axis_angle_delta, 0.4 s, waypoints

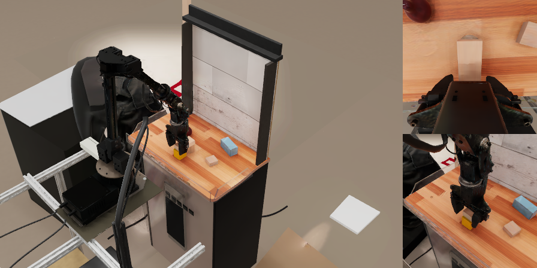R 225 2 45, 1 1 -100, -8 -100 -1, 48. Camera -494 -809 975, 55 54 -63, 70 -71 0

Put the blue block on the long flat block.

position: 0.4 -0.1 2.0; rotation: 0.18 -0.31 0.93 1.8; gripper: 5.0
